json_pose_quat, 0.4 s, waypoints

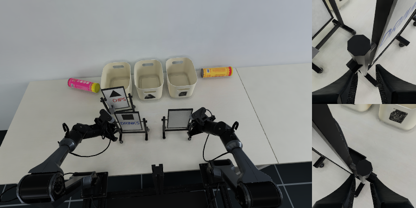R 228 -227 146, 57 33 -75, 49 -87 0, 23. L 245 182 136, 39 -49 -78, -76 -65 3, 26. Camera -152 -21 941, 55 -2 -84, -8 -100 -3
{"right": {"position": [0.228, -0.227, 0.146], "rotation": [0.090, -0.905, -0.239, -0.339], "gripper": 0.023}, "left": {"position": [0.245, 0.182, 0.136], "rotation": [0.152, 0.858, -0.390, 0.298], "gripper": 0.026}}

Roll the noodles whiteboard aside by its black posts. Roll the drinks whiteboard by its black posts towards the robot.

{"right": {"position": [0.231, -0.228, 0.142], "rotation": [0.088, -0.906, -0.235, -0.341], "gripper": 0.013}, "left": {"position": [0.251, 0.181, 0.137], "rotation": [0.143, 0.855, -0.392, 0.307], "gripper": 0.013}}
